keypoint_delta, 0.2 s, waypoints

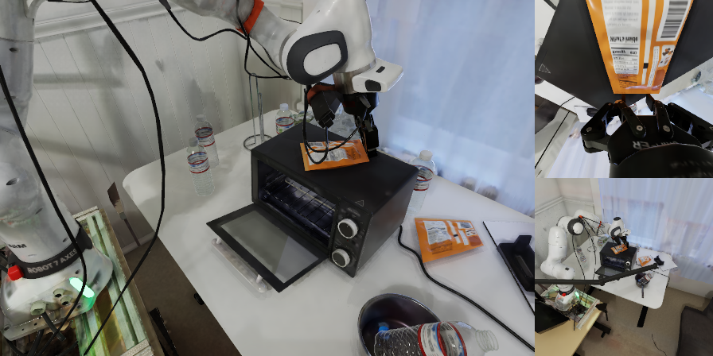R 220 408 613, 29 96 1, 0 -2 100, 50. Camera 632, -4 62 78, 100 6 0

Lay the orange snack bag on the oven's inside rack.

R460502501524498519479500521
